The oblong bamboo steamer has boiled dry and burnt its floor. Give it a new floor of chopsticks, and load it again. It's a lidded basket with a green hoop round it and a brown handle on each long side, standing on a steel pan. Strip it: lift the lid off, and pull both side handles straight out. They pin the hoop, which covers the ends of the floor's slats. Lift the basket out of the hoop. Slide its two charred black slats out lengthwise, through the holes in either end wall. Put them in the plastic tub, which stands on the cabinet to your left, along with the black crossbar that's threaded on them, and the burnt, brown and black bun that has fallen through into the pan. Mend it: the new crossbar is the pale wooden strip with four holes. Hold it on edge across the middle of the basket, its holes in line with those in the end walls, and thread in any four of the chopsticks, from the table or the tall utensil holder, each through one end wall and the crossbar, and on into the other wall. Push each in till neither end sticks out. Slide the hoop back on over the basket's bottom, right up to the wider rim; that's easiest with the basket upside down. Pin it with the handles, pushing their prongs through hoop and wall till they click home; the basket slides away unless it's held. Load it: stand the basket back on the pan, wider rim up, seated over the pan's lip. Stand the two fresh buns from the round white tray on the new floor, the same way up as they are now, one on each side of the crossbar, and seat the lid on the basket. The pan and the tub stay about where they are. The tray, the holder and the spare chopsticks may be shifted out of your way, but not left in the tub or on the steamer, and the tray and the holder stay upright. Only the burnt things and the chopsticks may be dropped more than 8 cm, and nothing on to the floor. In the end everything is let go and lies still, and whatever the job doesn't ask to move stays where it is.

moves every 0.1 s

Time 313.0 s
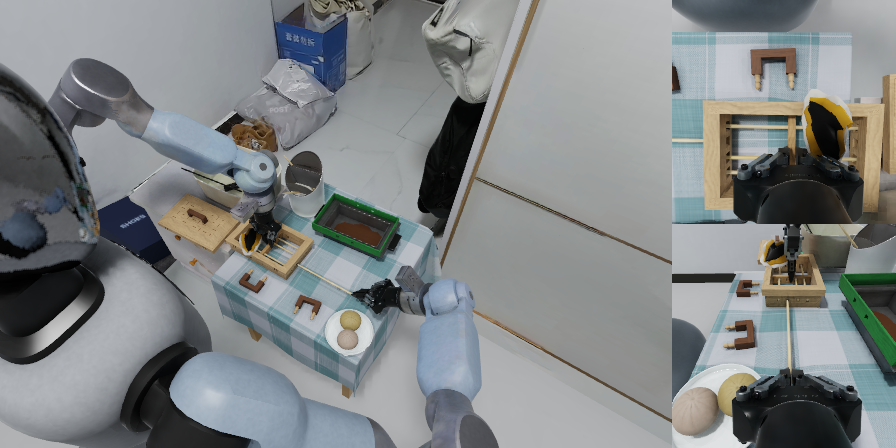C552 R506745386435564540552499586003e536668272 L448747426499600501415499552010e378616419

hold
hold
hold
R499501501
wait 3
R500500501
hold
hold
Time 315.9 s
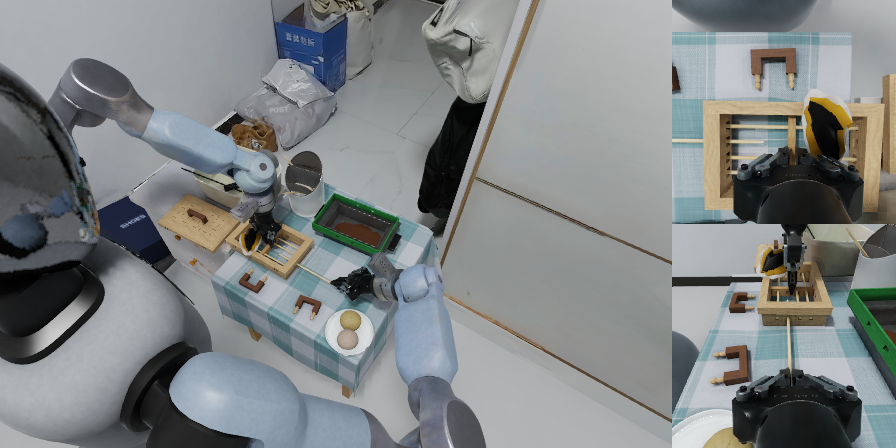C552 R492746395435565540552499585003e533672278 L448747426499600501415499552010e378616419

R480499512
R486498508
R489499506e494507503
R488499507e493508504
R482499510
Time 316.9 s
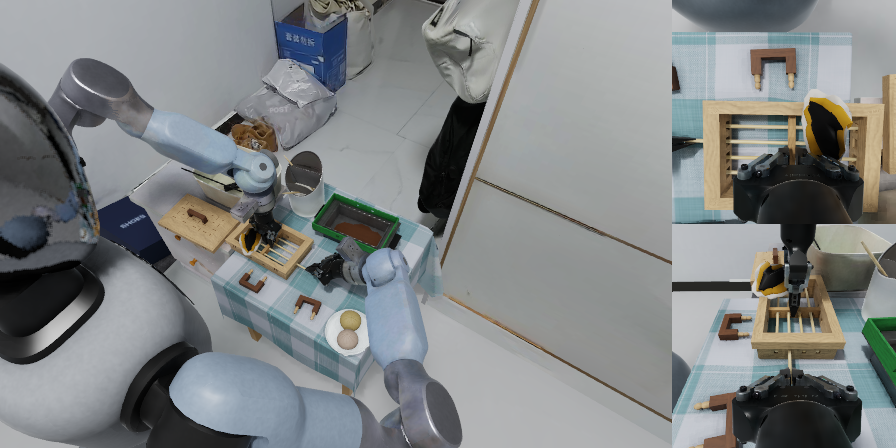C552 R474746406435565541552499585003e527679287 L448747426499600501415499552010e378616419

R493499504
R493500504
R492500505
R493500503
R494500503
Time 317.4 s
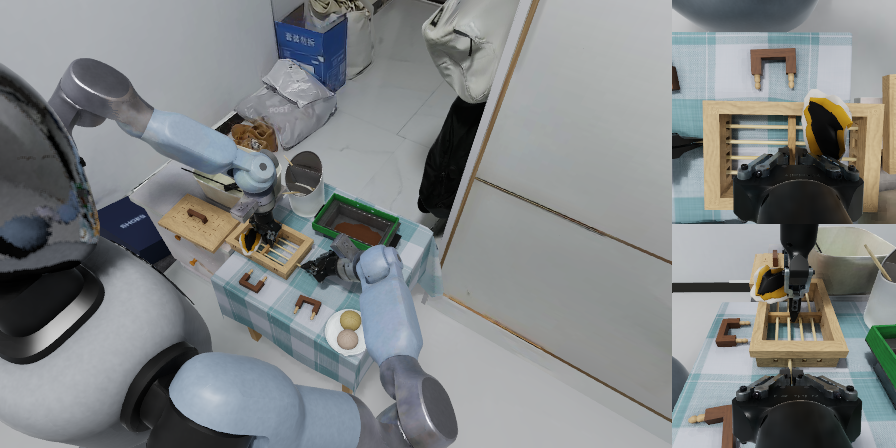C552 R471746408435564541552499585003e526680288 L448747426499600501415499552010e378616419

R494500503
R494499503
R495500502
R497500501
hold
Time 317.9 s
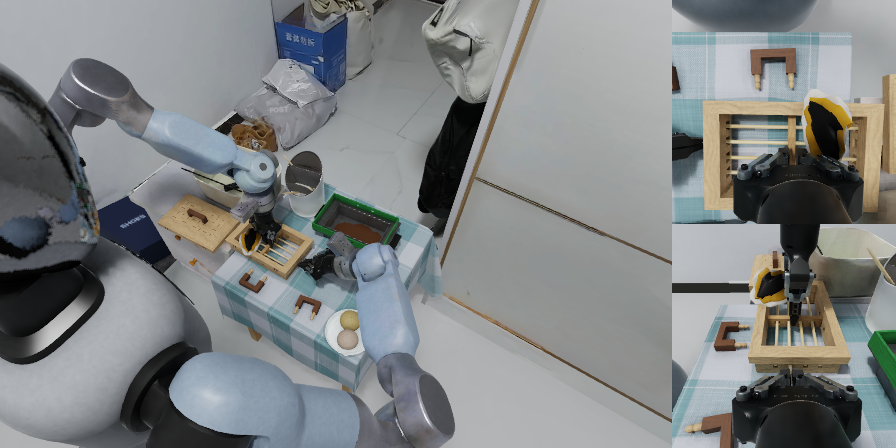C552 R469745409435564541552498585003e526680290 L448747426499600501415499552010e378616419

hold
hold
R499500500499501500514
R499500500499501500508
R499499500500500500505
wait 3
R506500497
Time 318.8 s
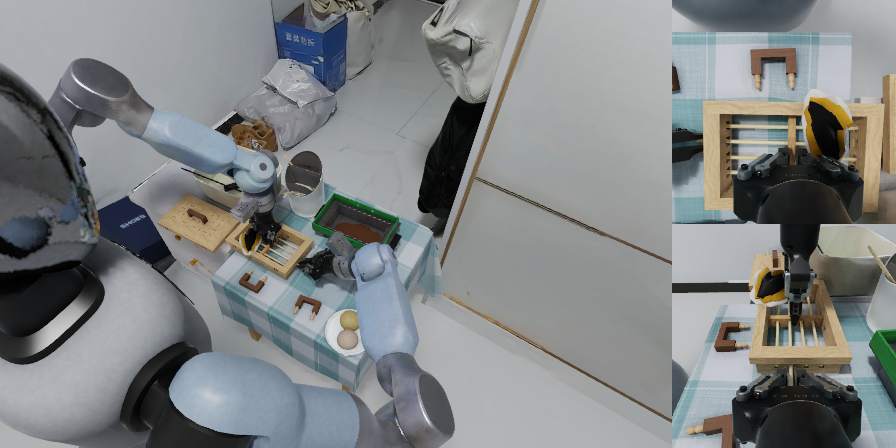C552 R468745409435565540552499585011e526680290 L448747426499600501415499552010e378616419

R510501495
R512502494
R508501496500500501500
R507501497
R508502497
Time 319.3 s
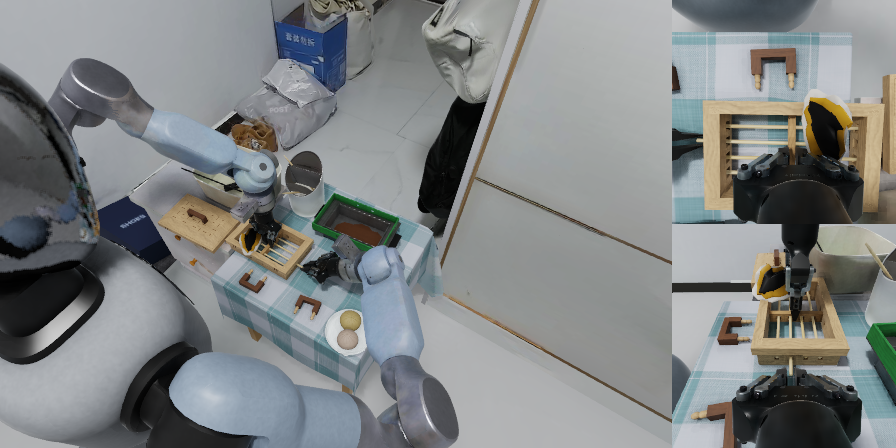C552 R471746407435564540552499586011e527679288 L448747426499600501415499552010e378616419

R508502496
R508501496
R507501496
R507501497
R505501498
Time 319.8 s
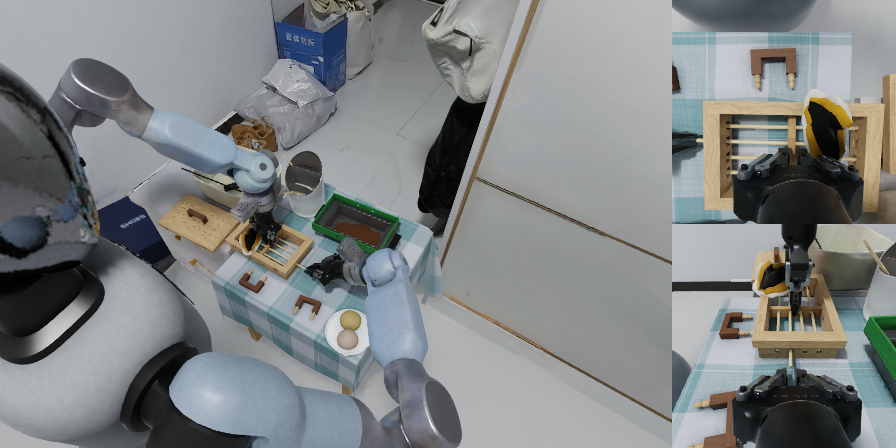C552 R474746405435564540552499586011e528679287 L448747426499600501415499552010e378616419

R504501499
R503500499
R502500499
R502500500
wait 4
R500500501500500501494
R498500501500500501494
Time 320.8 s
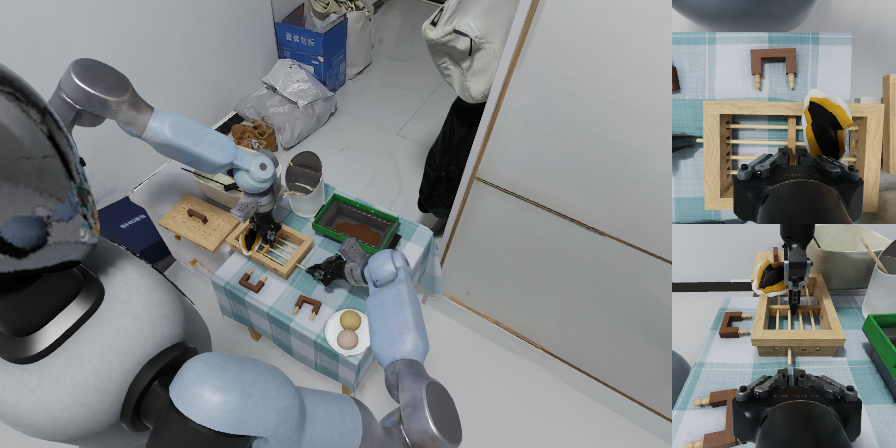C552 R475746405435564540552500586006e527679287 L448747426499600501415499552010e378616419

R493500504
R489500507
R488500507
R491500506
R494500505
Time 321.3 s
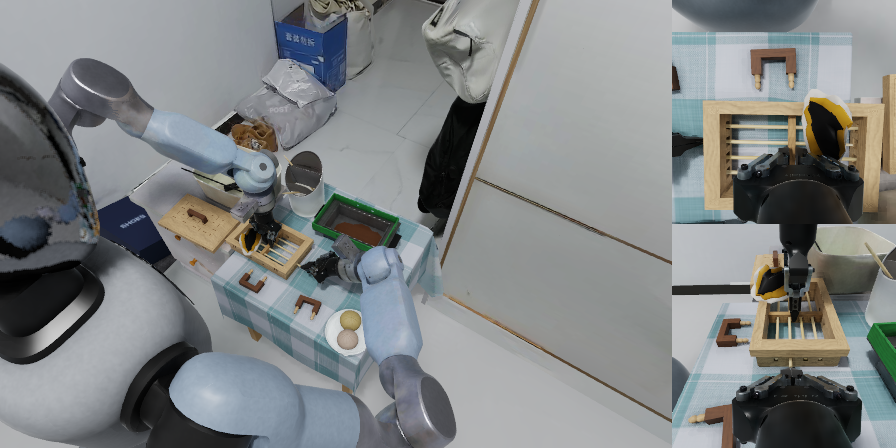C552 R471746408434564540552500585001e526680289 L448747426499600501415499552010e378616419

R496500503
R496501502
R495501503
R493501504
R494500504
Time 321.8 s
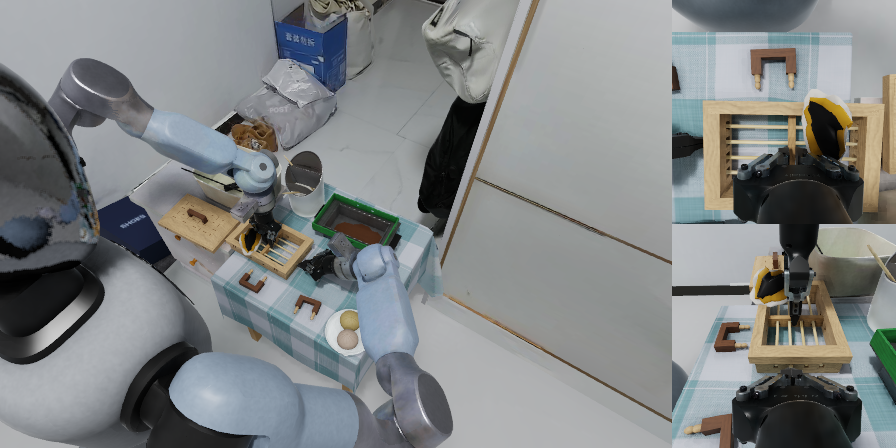C552 R468746409434564540552500585001e525681290 L448747426499600501415499552010e378616419

R497500503
R498501501
hold
hold
hold
L500500500500500500526
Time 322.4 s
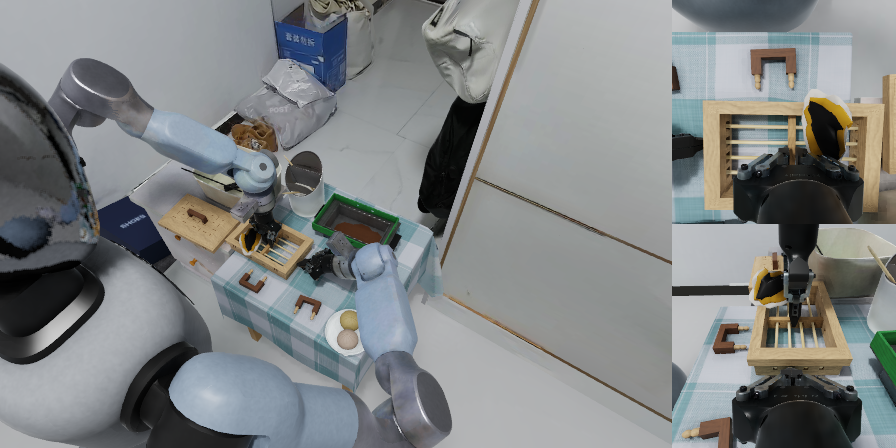C552 R468746410434564540552500585001e525681291 L448747426499600501415499552011e378616419

L500500500500500500526
L500500500500500500520
L500500500500500500506
R499501500500500500505
R499501500500500500505
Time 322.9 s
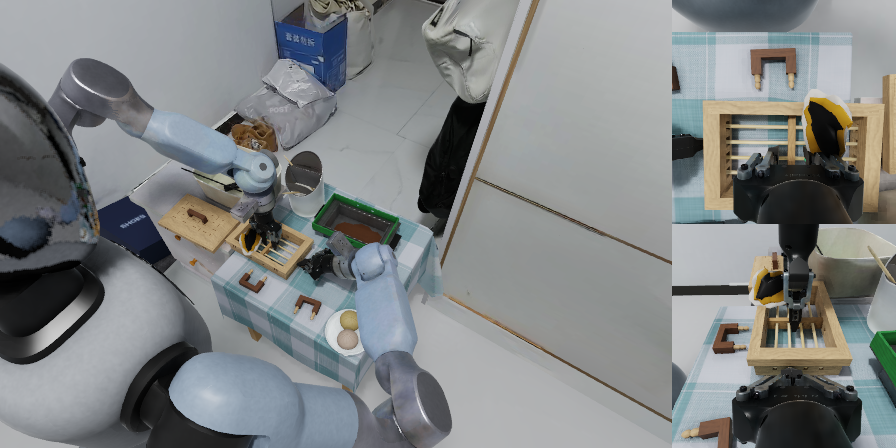C552 R468746410434564540552500585001e525681291 L448747426499600501415499552034e378616419

hold
R511495493 L500485500
R522489486 L500471500
R531486483 L501467499498496498500
R530484485 L499472497495491498500
R530486487500503499500 L496483497494486499500
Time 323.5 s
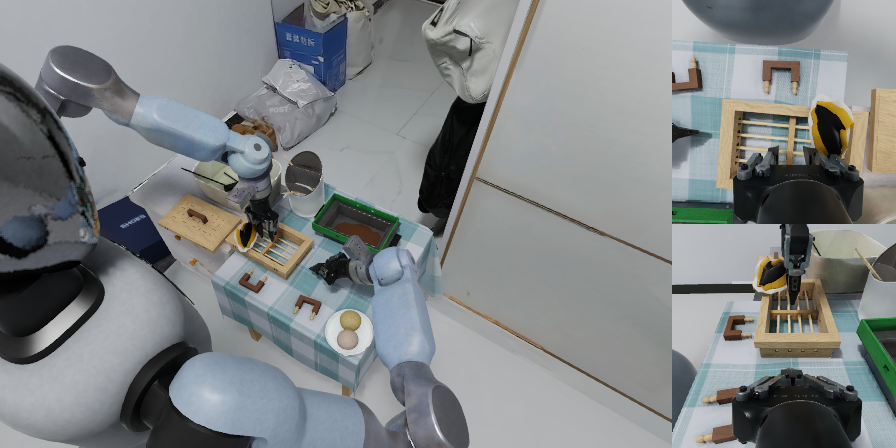C552 R477742404434564540552500586001e529677285 L448736425500600496411502546034e374610419

R533488490499506499500 L497490497493484498500
R534489491499507499500 L495495497493483498500e481508500
R535490492499507499500 L495496499493482498500e480510500
R535490492499507499500e503496481 L496499495492482498500
R535490492499508499500e502496481 L495500496493483499500
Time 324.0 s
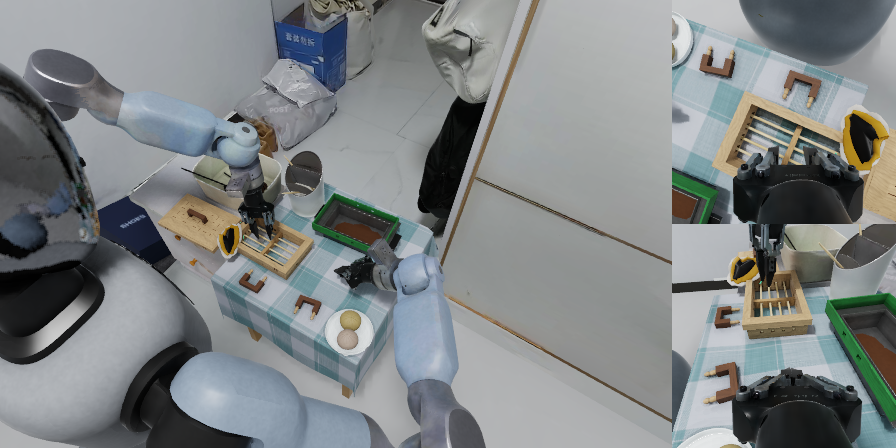C552 R496737399442567546562500578001e533672275 L446732422508598483401510512034e364612418

R534490492499508499500 L494500496492483499500
R535490492499508498500 L495500496492482498500
R535490492499507498500 L494501497493482498500
R535490492499507499500 L495501494492483498500e478513497
R535490492499508499500 L495500493492483498500e478514496
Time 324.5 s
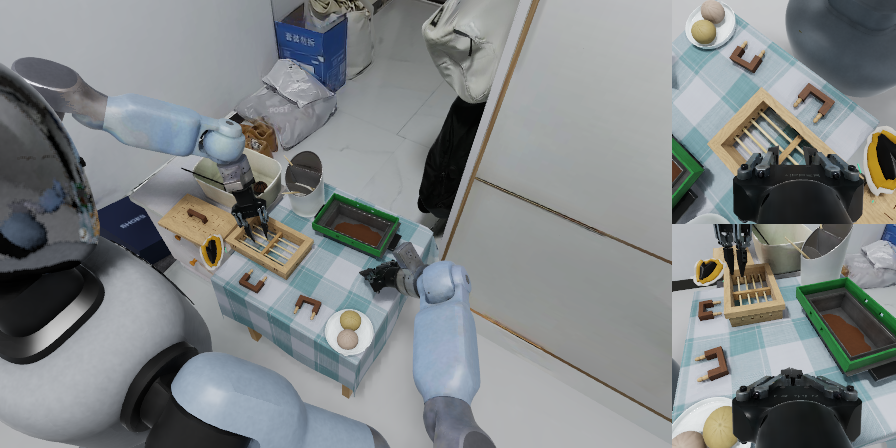C552 R513733395450569552572500569001e536667267 L443732420518595474403513478034e355616417

R536492492499508498500 L495500493492483499500
R535491492499508498500 L496500493492483498500
R532491493499507499500e500496489 L496501494493484498500
R522493495500504499500e499499493 L495502495495490499500
R518495495500504500500 L497500495496493499500
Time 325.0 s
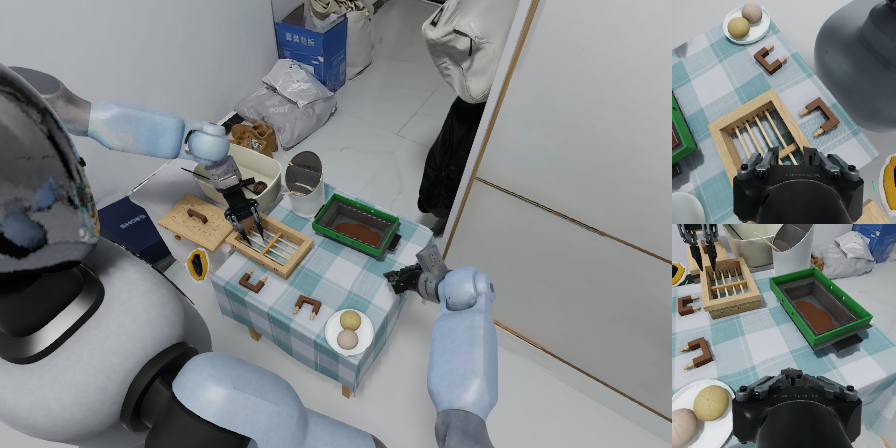C552 R526730392457571556579499561001e537665262 L442732418528591470412511454034e347619415

R518495495500504500500 L498500496496492499500
R520494496500504499500 L497501496496492499500
R516495497499504499500 L498501496496493500500e490508496
R512496497 L499500497497495500500e492507497
R507496499 L498500495495491499500
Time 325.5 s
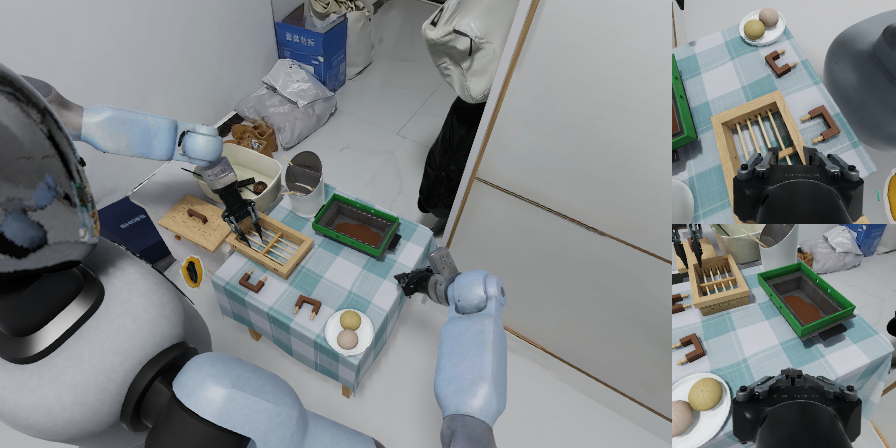C552 R533729390461573557582499557001e537663260 L441731417534588468420509441034e342621413

R504496500 L496500494493485498500
R503496500 L495501495496490499500
R502496500 L496501494496490499500
R502496500 L498499494493486498500
R502496500 L495501495495491499500
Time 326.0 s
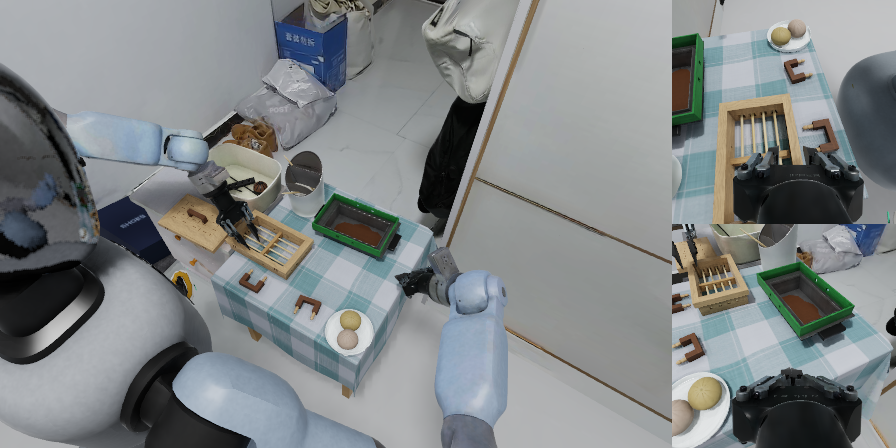C552 R534729390461573557582499557001e537663260 L440731415543584468435505424034e335623410

R502496500 L496501495495491499500
R502496500 L498500494493486499500
R501498500 L495502495495490500500
L498501496499497500500e492506495
Le496506497
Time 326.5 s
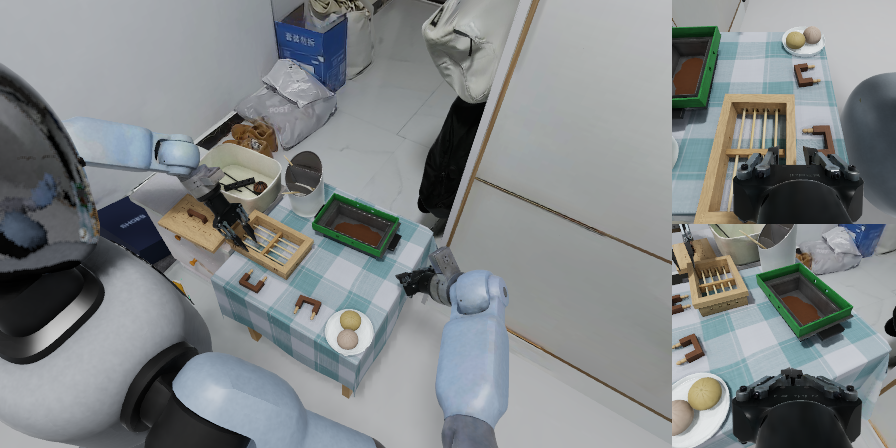C552 R534728390461573557582499557001e537663260 L439731414548582470447500415034e330625408

L500500497
L499501497
L499501498
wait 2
L500508499
L500515500
L500515500
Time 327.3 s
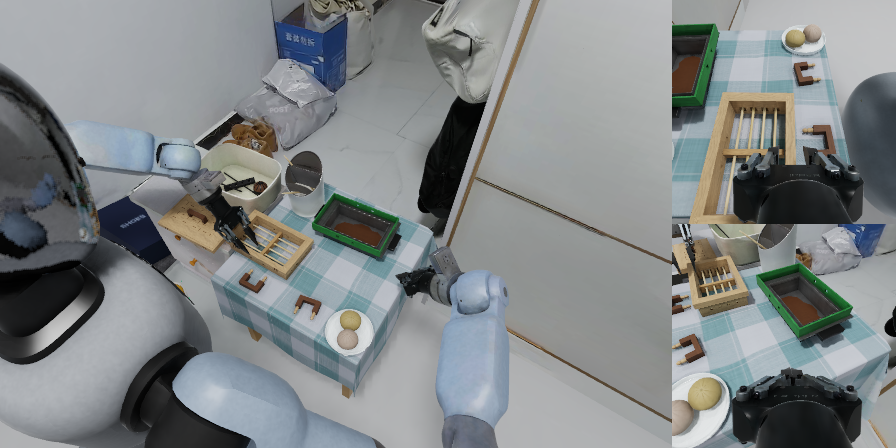C552 R534728390461572557582499557001e537663260 L439734413549582470447500415034e330627408

L499513500
L500511501
L500510501
L500508501
L500507500
